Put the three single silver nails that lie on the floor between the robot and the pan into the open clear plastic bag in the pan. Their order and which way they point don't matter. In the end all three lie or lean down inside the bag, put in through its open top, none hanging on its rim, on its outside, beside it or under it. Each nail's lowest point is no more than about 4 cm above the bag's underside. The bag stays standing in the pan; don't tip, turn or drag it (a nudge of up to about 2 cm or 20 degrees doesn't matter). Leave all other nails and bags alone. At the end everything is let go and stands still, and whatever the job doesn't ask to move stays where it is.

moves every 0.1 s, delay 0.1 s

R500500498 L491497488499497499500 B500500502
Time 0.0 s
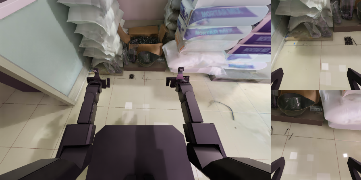C561 R571628346508552585599487499099e578607228 L433630344489552585599515504099e429607225

R499498498 L479494476498493498500
R499498493 L468489461497490497500
R499499488 L463486454496489496500
R499499482 L459481454498489497500
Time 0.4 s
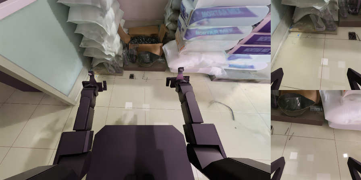C561 R571629344508552585599487499099e578607227 L426629333484558580599511512099e429607217

R500497481 L457478455498488498500
R500496478 L457479454498488498500
R501496477 L459479455498489497500
R501496474 L458481453497488498500
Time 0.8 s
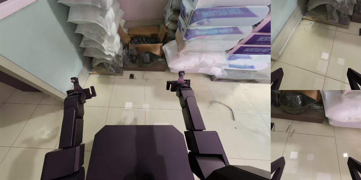C561 R570629338507552585599487499099e578608220 L413625316476563574596506526099e428606204

R501496473 L457480454497488499500
R501495473 L460480454497489498500
R501495473 L458480454497489498500
R501495473 L459480454497488498500
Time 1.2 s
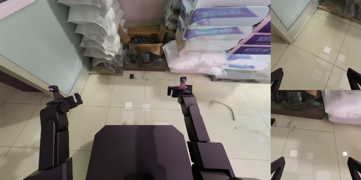C561 R570630326508553584599486500099e578607209 L397620295469571563590501543099e426601189

R501494474 L459480454497488499500
R500495474 L460480454497489499500
R500495476 L459481453496489499500
R500495478 L459481454496488498500
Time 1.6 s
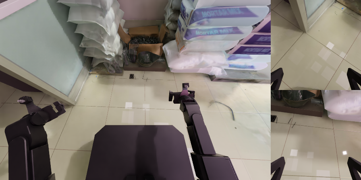C561 R570629316508553585599486500099e578605199 L383615275464577553582499557099e424595178

R501496480 L459481454496488499500
R501495483 L462482458496490499500
R501496485 L465483461496491499500
R500496490 L472486471497493500500
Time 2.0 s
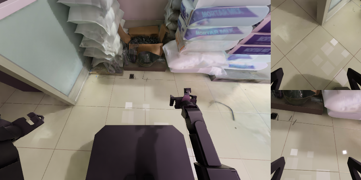C561 R571629308508553585599486500099e578603191 L369610257461582542572499569099e421589169

R500496494 L477491477498494500500e486482486
R500496498 L487496488499496500500e489486491
R500496499 L490498493497499502500
R501497499 L494499500
